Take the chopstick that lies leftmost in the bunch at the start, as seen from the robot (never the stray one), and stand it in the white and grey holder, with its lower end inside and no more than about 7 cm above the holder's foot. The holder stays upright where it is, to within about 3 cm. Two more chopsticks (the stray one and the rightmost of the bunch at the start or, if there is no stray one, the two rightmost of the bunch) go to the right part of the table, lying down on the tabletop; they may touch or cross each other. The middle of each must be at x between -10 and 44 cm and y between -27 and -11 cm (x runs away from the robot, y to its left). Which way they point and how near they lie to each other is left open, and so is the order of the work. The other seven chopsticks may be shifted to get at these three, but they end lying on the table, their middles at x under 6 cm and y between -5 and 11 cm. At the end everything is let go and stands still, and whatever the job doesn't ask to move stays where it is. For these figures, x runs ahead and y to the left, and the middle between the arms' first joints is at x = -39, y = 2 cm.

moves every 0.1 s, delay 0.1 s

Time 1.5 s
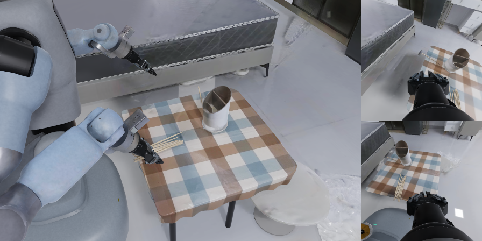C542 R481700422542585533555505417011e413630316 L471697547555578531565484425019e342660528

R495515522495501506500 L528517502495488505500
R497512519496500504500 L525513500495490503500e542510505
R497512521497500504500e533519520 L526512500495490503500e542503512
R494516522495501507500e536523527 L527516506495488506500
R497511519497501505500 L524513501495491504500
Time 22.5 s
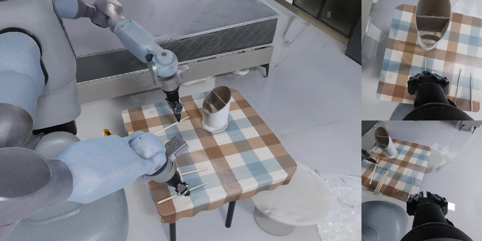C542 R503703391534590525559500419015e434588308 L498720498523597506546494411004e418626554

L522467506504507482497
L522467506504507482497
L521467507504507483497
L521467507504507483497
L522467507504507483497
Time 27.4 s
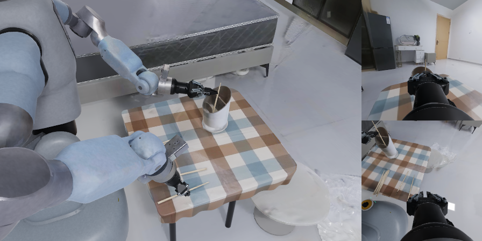C542 R503703391534590525559500419015e434588308 L537697514599512494494500400004e396640556

L499501500500500500521
L500501500500500500521
L500500501500500500517
L500500500500500500505
hold
hold
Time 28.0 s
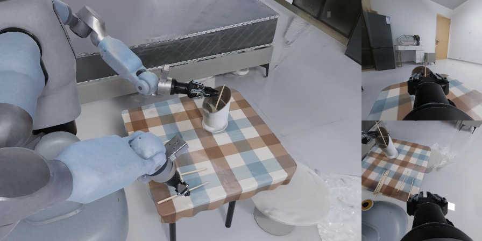C542 R503703391534590525559500419015e434588308 L537697513599512494494500400023e395639557

hold
L481487502
L463475503
L452470501
L452470495e457482518
L471482495e472492509
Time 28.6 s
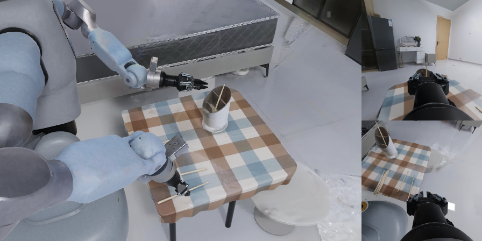C542 R503703391534590525559500419015e434588308 L523688516599512495495501400023e386634563

L490493497
L499499499
hold
hold
hold
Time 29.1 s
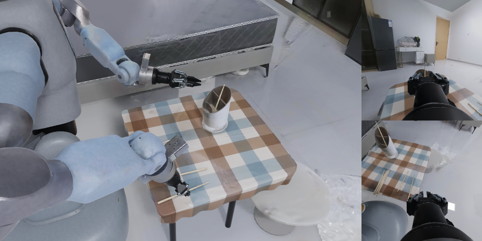C542 R503703391534590525559500419015e434588308 L519685515599512494494500400023e379632565

hold
hold
hold
hold
hold
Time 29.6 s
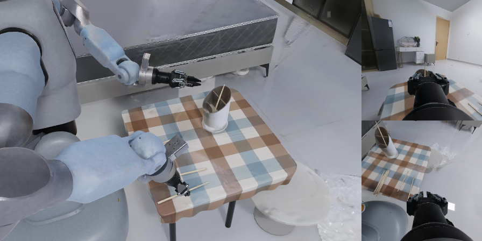C542 R503703391534590525559500419015e434588308 L518685515599512494494500400023e379632565

hold
hold
hold
hold
hold
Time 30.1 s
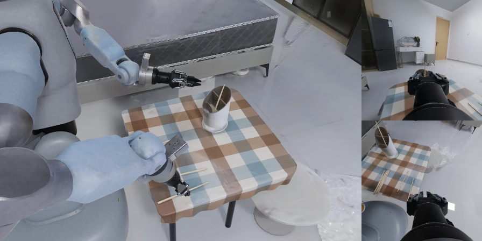C542 R503703391534590525559500419015e434588308 L518685515599512494494500400023e379632565

done
